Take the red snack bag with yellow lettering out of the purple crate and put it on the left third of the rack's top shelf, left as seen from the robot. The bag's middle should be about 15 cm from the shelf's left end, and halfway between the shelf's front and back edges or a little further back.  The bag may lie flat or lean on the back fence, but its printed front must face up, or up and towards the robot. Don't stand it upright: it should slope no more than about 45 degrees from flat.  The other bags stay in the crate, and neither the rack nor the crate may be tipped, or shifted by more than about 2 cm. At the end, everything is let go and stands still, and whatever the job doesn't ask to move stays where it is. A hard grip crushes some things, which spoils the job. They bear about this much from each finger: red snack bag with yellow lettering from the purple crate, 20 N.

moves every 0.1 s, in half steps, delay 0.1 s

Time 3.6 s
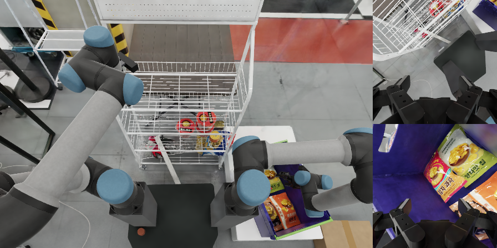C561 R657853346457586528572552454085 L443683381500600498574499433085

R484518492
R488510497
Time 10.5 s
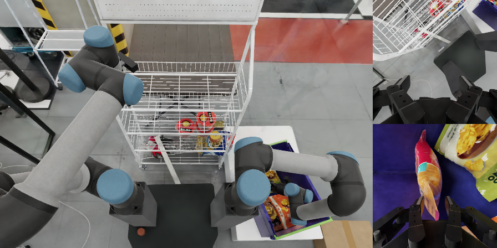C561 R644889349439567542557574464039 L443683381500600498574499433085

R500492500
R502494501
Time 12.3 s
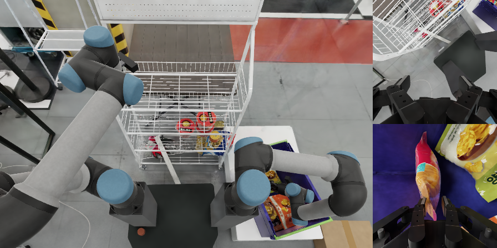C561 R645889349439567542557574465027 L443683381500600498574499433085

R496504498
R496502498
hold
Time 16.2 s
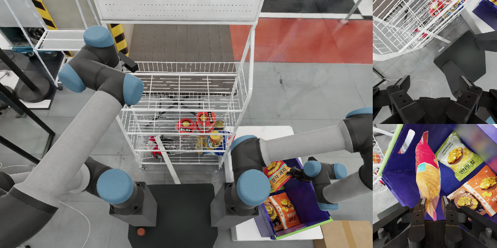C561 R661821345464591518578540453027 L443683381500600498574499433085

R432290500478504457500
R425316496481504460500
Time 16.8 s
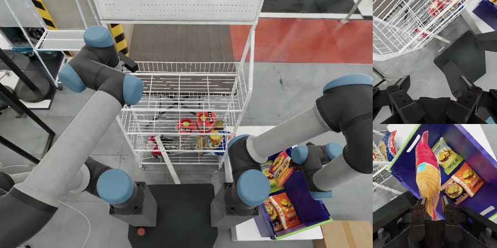C561 R650787344487599507584514448027 L443683381500600498574499433085

R480470500497502492500
R489486499
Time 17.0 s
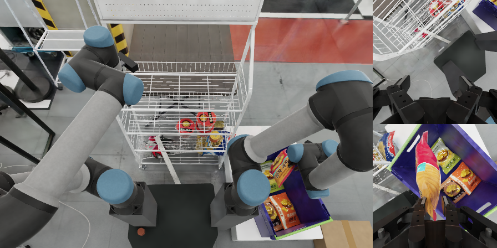C561 R648783344491599506584511447027 L443683381500600498574499433085

R496492500
R497496501
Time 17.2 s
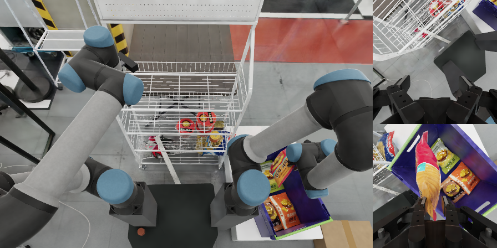C561 R647782344492600505584510447027 L443683381500600498574499433085

hold
hold
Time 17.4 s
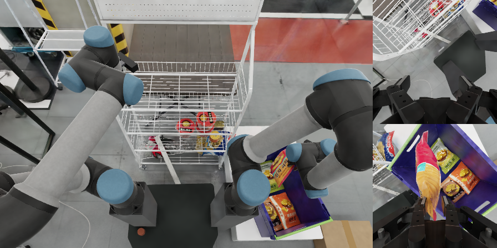C561 R647781344492600505584510447027 L443683381500600498574499433085

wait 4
R501500503
R503494508
R503484517497502501500
R506472529
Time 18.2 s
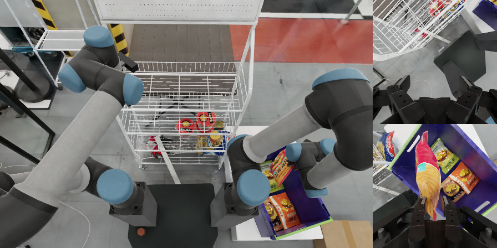C561 R647781345492600505584509447027 L443683381500600498574499433085

R507456543495504502500
R505440557492506503500
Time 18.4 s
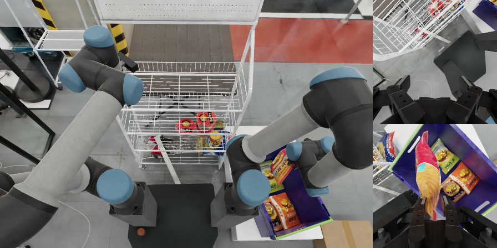C561 R647780346492600504584509446027 L443683381500600498574499433085

R501422571489508504500
R493404583488510503500
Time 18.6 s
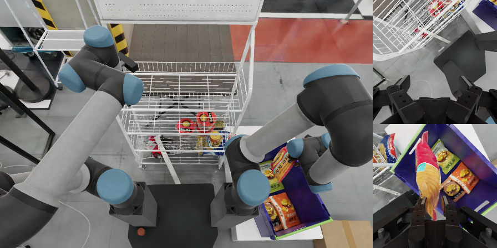C561 R647777349491600503583509445027 L443683381500600498574499433085

R483384594488510503500
R471366601486510502500
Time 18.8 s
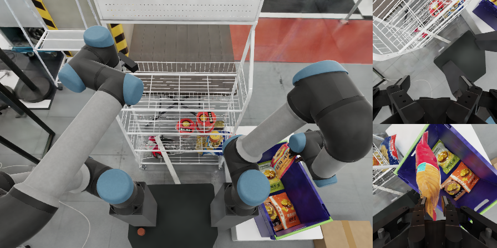C561 R647771354491600501582508443027 L443683381500600498574499433085

R455346607484512501500
R436328609482512501500
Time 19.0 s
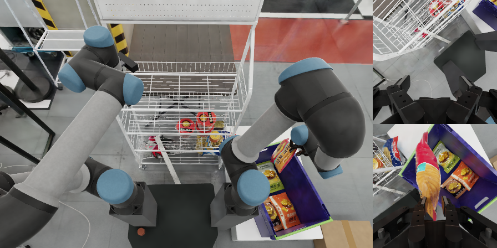C561 R646764360490599498581507441027 L443683381500600498574499433085

R416310607481512498500
R392292600482514496500
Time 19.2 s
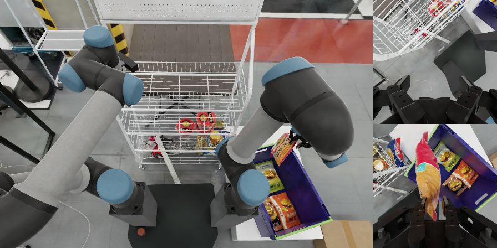C561 R642754367490599495579505439027 L443683381500600498574499433085

R409336573486510498500
R393328561486510496500
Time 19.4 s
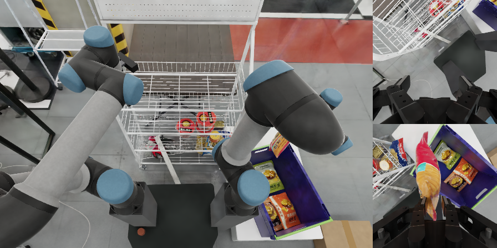C561 R637743373490599491578502437027 L443683381500600498574499433085

R374318548485510493500
R351296537484512492500
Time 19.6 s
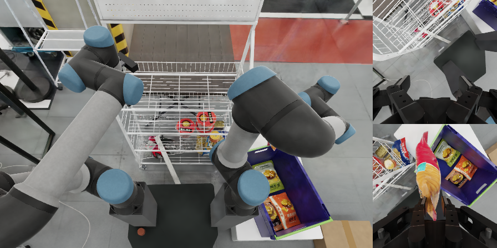C561 R631733377491599489576500435027 L443683381500600498574499433085

R376336525488510492500
R360326508486510492500
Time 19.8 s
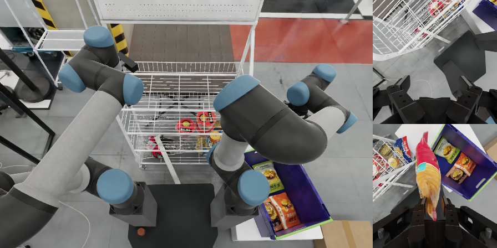C561 R623721380492599486575497434027 L443683381500600498574499433085

R347320487487510490500
R328306467486510487500
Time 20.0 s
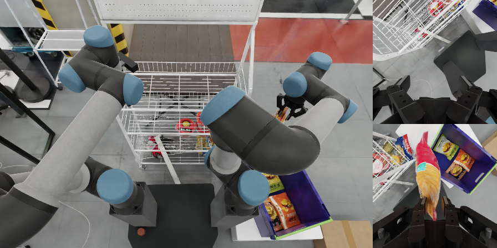C561 R615711381493598483573494432027 L443683381500600498574499433085

R361344467490508489500
R354342448490508489500
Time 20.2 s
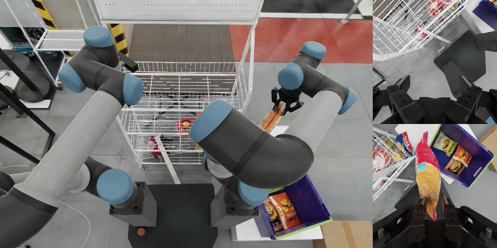C561 R605700380495598481571490431027 L443683381500600498574499433085

R354344429491508487500
R346340409491508487500
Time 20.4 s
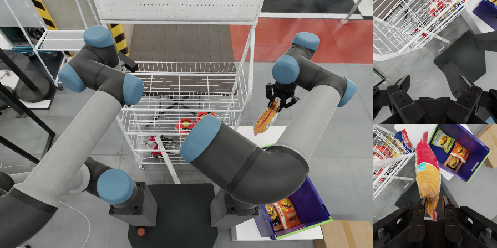C561 R596691377497598479570487430027 L443683381500600498574499433085

R345342391491508485500
R354352378491508485500
